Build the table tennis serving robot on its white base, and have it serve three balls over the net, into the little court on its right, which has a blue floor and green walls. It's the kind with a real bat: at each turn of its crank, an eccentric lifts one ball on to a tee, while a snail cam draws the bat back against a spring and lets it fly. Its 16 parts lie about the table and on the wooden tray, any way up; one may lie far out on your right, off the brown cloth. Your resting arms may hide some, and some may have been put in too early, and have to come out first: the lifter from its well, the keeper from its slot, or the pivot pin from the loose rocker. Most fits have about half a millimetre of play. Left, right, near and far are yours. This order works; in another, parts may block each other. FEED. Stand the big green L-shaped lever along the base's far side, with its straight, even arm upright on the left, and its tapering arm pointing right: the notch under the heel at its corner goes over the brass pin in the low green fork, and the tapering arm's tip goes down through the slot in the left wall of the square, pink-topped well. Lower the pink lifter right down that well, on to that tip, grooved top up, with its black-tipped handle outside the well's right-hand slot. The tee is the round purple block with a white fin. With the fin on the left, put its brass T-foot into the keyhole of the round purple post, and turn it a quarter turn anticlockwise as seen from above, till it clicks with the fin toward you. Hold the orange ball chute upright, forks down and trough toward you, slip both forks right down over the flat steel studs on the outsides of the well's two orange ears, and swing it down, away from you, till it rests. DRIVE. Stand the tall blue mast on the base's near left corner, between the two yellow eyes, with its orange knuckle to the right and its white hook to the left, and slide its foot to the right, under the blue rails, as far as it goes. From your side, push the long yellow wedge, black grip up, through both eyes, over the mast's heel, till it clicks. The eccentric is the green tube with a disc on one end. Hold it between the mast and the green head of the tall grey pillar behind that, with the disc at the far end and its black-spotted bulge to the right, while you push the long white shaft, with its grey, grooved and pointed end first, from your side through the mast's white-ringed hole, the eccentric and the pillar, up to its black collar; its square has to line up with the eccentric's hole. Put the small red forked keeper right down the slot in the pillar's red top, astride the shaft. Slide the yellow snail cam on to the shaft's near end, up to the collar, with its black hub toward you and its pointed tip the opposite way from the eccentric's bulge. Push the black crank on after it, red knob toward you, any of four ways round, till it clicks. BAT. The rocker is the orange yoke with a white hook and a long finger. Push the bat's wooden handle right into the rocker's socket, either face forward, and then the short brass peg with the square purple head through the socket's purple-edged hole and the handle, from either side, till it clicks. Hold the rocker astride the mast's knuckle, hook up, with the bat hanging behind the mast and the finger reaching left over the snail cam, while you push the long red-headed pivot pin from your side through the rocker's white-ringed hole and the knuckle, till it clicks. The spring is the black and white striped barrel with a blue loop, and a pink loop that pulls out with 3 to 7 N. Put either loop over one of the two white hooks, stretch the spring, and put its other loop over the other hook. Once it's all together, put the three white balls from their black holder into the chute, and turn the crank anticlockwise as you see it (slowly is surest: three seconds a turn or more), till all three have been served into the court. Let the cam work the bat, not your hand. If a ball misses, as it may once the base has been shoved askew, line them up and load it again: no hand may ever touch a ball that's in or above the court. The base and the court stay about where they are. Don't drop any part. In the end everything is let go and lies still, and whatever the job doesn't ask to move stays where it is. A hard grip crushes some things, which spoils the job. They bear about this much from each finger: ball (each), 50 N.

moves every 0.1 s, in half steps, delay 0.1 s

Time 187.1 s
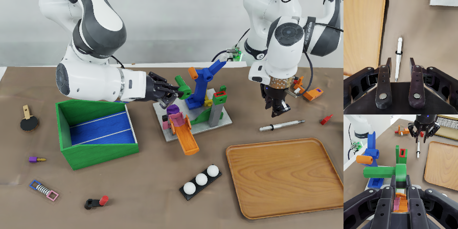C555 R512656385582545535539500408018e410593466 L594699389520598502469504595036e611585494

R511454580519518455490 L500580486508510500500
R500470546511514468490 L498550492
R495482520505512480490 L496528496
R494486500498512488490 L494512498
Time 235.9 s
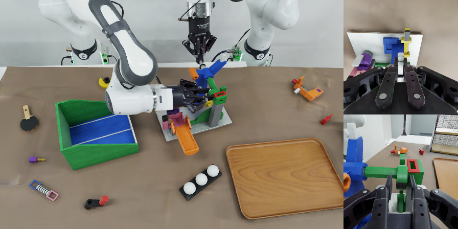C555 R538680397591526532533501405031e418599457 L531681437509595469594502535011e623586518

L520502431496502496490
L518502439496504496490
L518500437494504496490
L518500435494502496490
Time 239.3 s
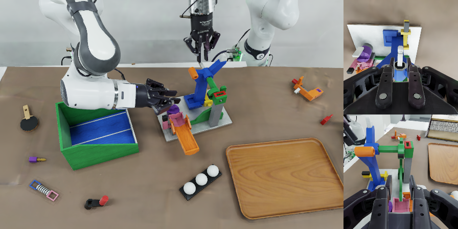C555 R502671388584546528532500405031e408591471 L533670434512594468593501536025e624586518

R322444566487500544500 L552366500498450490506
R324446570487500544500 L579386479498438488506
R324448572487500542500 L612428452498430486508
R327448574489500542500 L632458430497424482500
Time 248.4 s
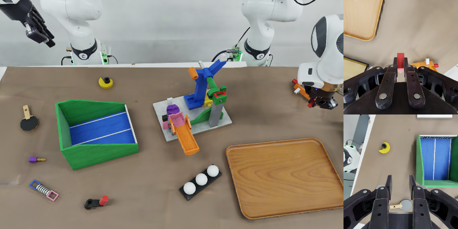C555 R409641414531594511532501405031e403587524 L624684394517597519451491587014e612585496

L315412516474514561490
L315412514472514561490
L316414512470514559490
L316416512468512559490
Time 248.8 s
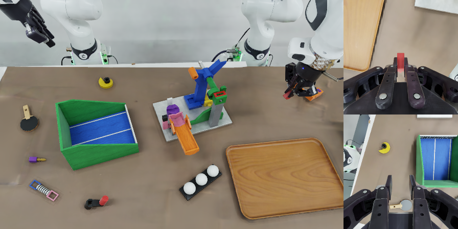C555 R409641414531594511532501405031e403587524 L597672394489599507458489590014e613584507

L314416512468512559490
L314420512466510559490e534508571
L313422514466510559490e536510565
L323432514464508559490
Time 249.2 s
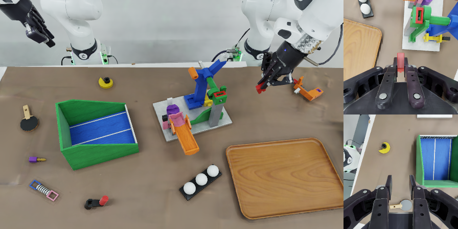C555 R409641414531594511532501405031e403587524 L569661393463592492463493593014e616585515

L335440517466508559490
L377468516468506553490
L413492517472504547490
L453518516481502533490
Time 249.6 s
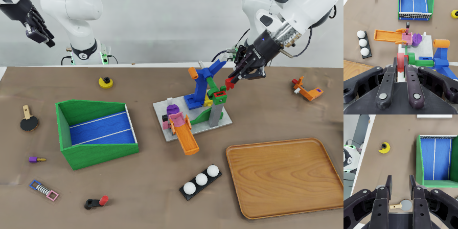C555 R409641414531594511532501405031e403587524 L549657392443580481466498594014e619585518

L479530517487502520490
L489514516492502512490
L490494514492502510490
L488478510494504510490
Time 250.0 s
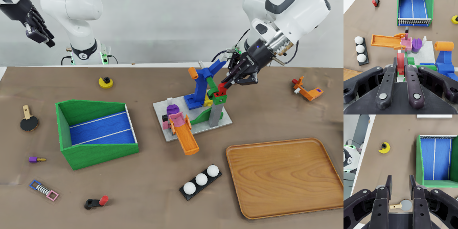C555 R409641414531594511532501405031e403587524 L546664393437574477466500594014e620585518

L488478510494504510490
L488478510494504510490
L488478510494504510490
L492480510496502508490
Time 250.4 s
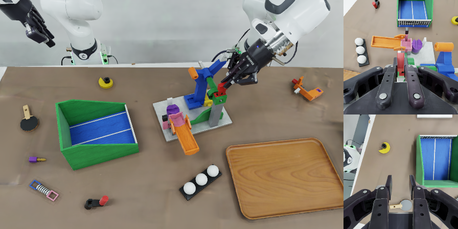C555 R409641414531594511532501405031e403587524 L545663393436573477467500594014e621586518

L496484508496500506490
L498488506
L500494504
hold
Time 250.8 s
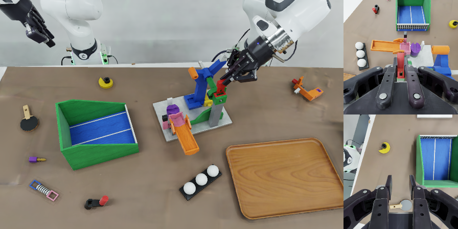C555 R409641414531594511532501405031e403587524 L545661394434571476467501594014e621586519

hold
L498502496
L498502496
L498502496
L498502496
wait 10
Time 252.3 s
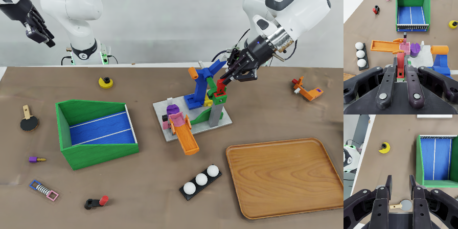C555 R409641414531594511532501405031e403587524 L545661395434571476467501594014e622586520

hold
hold
hold
hold
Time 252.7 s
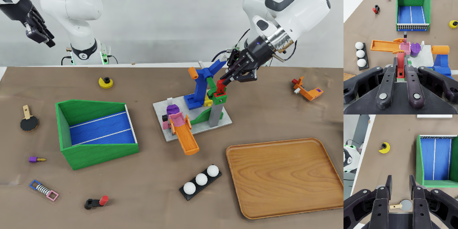C555 R409641414531594511532501405031e403587524 L545661394434571476467501594014e622586520

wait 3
L504504502
L506508504502502498490
L506510504
L506514504
L506512504
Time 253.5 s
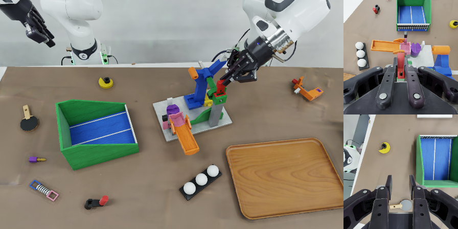C555 R409641414531594511532501405031e403587524 L545662394434571476467501594014e621586519

L506508504
L506506504
L506504504
L506502504
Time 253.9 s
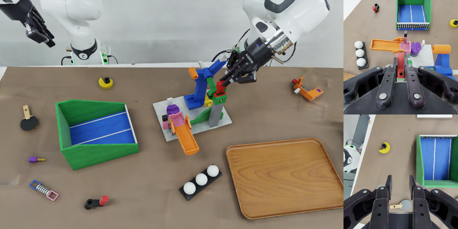C555 R409641414531594511532501405031e403587524 L545662394434572477467501594014e621586519

L506502504
L506502504
L506502504
L506502504
L506502504
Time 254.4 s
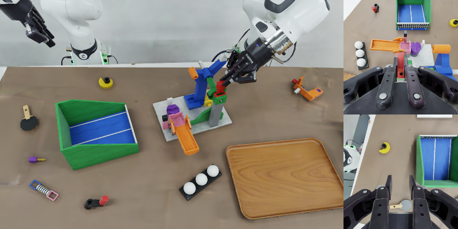C555 R409641414531594511532501405031e403587524 L545662394434571477467501595014e621586519

L506502504
L504502502
L504502502
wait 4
L500500502
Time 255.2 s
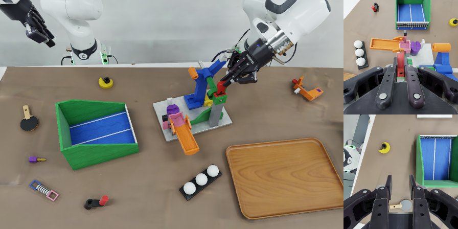C555 R409641414531594511532501405031e403587524 L546663394434572477468500595014e621586519

L498502502
L498504502
L498506502
L498508502
L498508500
L498512500
L498514498
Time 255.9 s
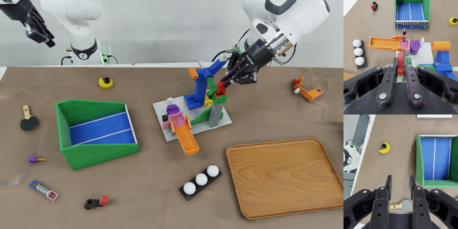C555 R409641414531594511532501405031e403587524 L546664395434572478468500595014e621586519

L496514496
L496514496
L496518496
L496520496
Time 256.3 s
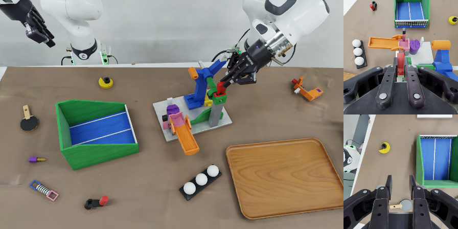C555 R409641414531594511532501405031e403587524 L546665395434572478469501595014e621586519

L496522496
L496524496
L496526496
L496530496
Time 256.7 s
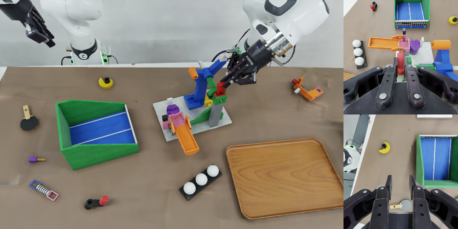C555 R409641414531594511532501405031e403587524 L546665395434572478469501595014e621586519

L496536496
L498540496
L498540496
L498542496
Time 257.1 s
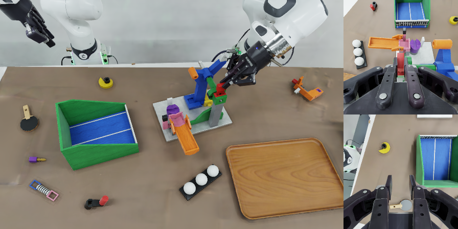C555 R409641414531594511532501405031e403587524 L546667395434571477468501595014e621586518

L498540498
L498538498
L498540498
L498542498
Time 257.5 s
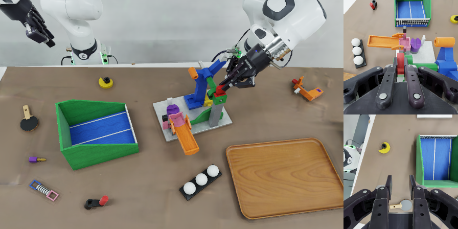C555 R409641414531594511532501405031e403587524 L546669395434571477468501595014e621585517

L498542498
L498544498
L498548498
L498546498
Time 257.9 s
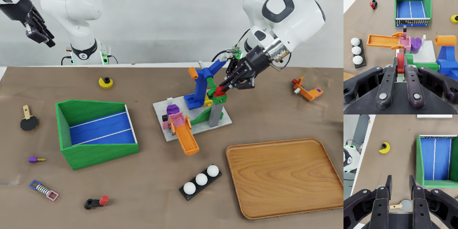C555 R409641414531594511532501405031e403587524 L546670395433571477468501595014e620585517

L498550498
L500500500500500500490
hold
hold
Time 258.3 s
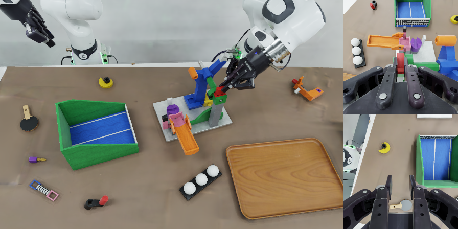C555 R409641414531594511532501405031e403587524 L546670395433570477468501595014e621585516

hold
hold
hold
hold
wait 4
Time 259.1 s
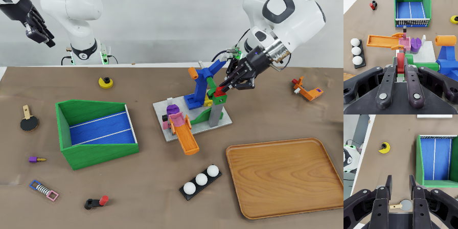C555 R409641414531594511532501405031e403587524 L546670395432570477468501595014e621585516

hold
hold
L500500500500500500514
L500500500500500500513
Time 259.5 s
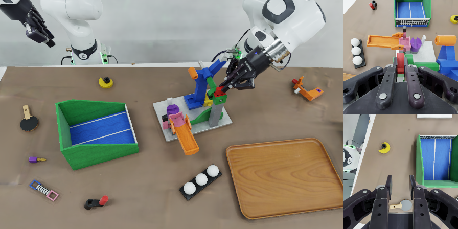C555 R409641414531594511532501405031e403587524 L546670395433570477469501595014e621585516

L500500500500500500513
L500500500500498500505
hold
hold
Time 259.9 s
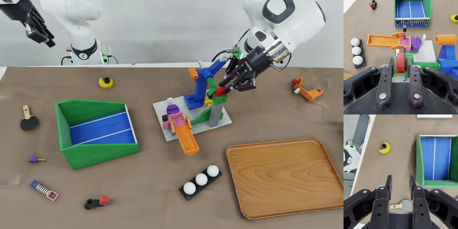C555 R409641414531594511532501405031e403587524 L546670395433570477469501595027e621585516

hold
hold
hold
hold
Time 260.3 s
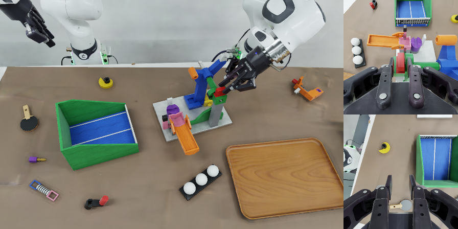C555 R409641414531594511532501405031e403587524 L546671395433571477468501595027e621585516

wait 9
L514484504
L530470509
L550450516
L565436524502504498500
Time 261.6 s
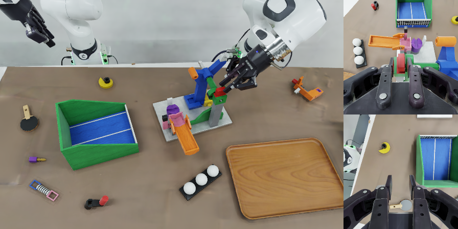C555 R409641414531594511532501405031e403587524 L548667395433570476467502594027e622586519

L533434539500516492506
L494438548500526486506
L434462554499534482510
L388486556499536478500
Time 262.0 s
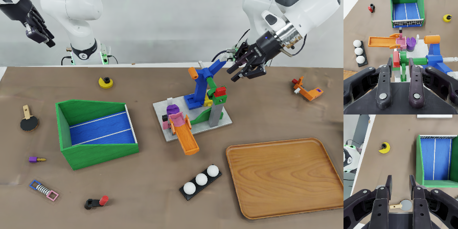C555 R409641414531594511532501405031e403587524 L549658402434572481476504597033e625587526

L356514557499538474507
L340532557499538474500
L336546547501536474506
L335554537501534476500
